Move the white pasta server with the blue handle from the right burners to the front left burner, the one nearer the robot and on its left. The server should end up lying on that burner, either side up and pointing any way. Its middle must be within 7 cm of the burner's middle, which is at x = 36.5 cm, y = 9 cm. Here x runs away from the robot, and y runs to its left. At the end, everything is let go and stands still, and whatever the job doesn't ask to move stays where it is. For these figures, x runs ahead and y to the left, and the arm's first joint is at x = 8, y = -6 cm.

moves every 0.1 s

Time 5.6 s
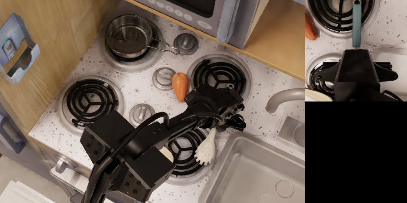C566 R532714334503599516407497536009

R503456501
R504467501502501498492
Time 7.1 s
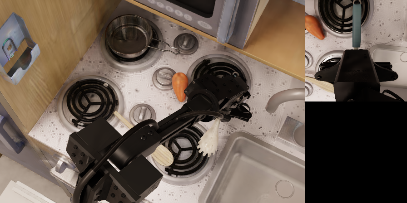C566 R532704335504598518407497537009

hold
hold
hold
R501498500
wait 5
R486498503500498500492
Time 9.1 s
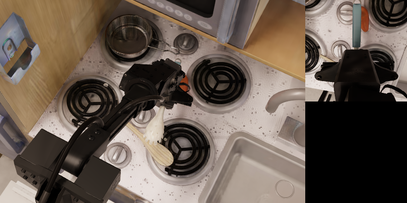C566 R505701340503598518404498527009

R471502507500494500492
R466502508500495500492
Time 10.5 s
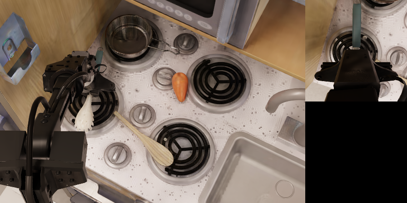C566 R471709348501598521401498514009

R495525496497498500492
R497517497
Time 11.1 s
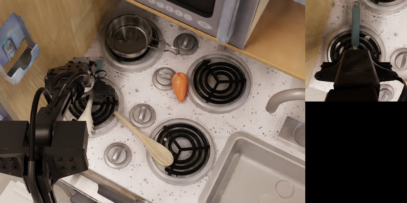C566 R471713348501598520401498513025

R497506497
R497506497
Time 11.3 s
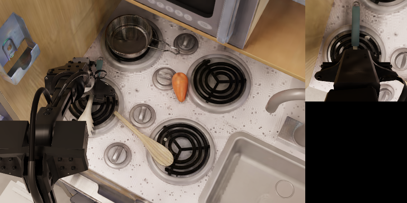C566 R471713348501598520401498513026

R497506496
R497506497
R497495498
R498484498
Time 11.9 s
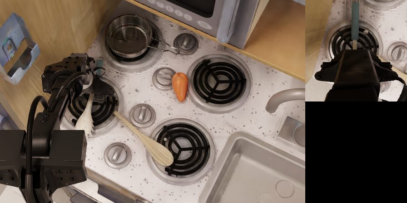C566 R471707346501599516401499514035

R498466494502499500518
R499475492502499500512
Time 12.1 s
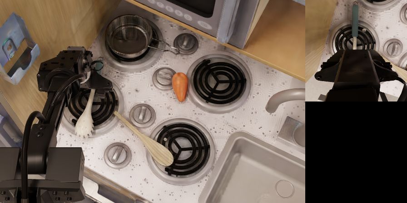C566 R471700345501598518401498514046

R498488494501499500506
R498496498
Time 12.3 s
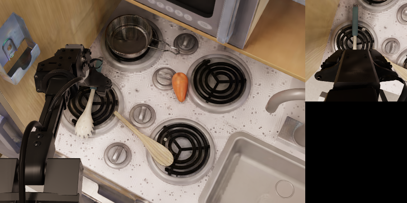C566 R471697345501598519401498514049

R498501499
R499502498
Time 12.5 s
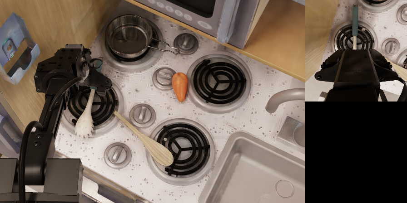C566 R471697345501598520401498514049

R499502498
R498502498
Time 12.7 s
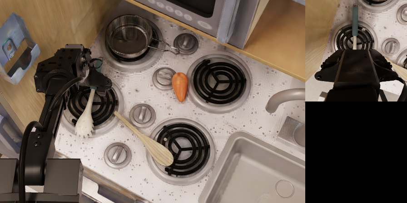C566 R471697345501598520401498514050

R498502498
R498501499
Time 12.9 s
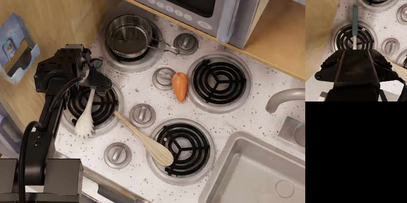C566 R471697345501598520401498514050

R499502498
R498502498
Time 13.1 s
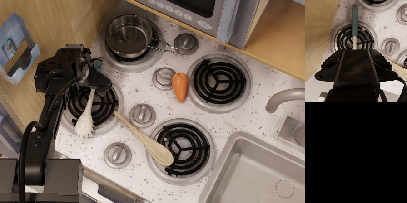C566 R471697345501598520401498514050

R499502499
R499502499
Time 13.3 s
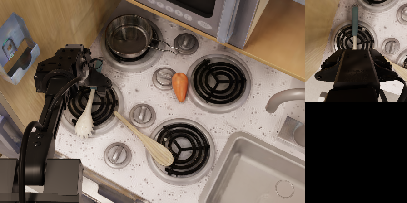C566 R471697345501598520401498514050

R499502498
R498502498
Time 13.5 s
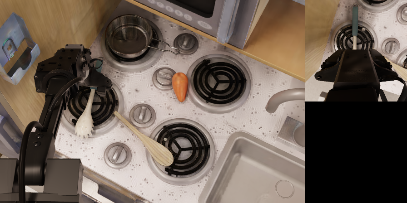C566 R471697345501598520401498514050

R498502499
R499502499
R499502499
R498502498
R499501499
R499501499
R499502499
R498502498
R499502498
R498502499
R498502499
R499502499
R499501499
R499502499
R499502499
R499502498
R499501499
R499502499
R498502499
R499501499
R499501499
done
